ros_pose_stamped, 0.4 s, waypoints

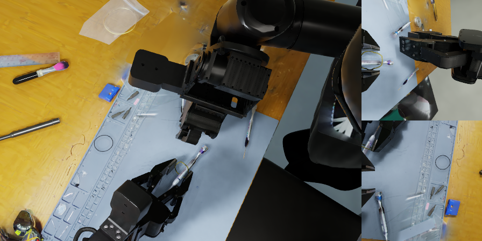R 319 -55 59, 21 17 -96, 36 -93 -9, 24. L 293 11 27, -8 -93 -35, -100 9 0, 28. Camera 155 207 961, 19 -28 -94, -83 -56 0
right_pose: {position: {x: 0.3194, y: -0.0548, z: 0.0592}, orientation: {x: -0.975, y: -0.175, z: -0.119, w: 0.066}}
right_gripper: {position: 0.0243}
left_pose: {position: {x: 0.2926, y: 0.0112, z: 0.0271}, orientation: {x: 0.555, y: -0.604, z: 0.384, w: 0.423}}
left_gripper: {position: 0.0277}

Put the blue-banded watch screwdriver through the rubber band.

right_pose: {position: {x: 0.3324, y: -0.0767, z: 0.0548}, orientation: {x: -0.979, y: 0.147, z: -0.130, w: 0.046}}
right_gripper: {position: 0.0254}
left_pose: {position: {x: 0.2926, y: 0.0113, z: 0.0270}, orientation: {x: 0.553, y: -0.605, z: 0.386, w: 0.424}}
left_gripper: {position: 0.0172}
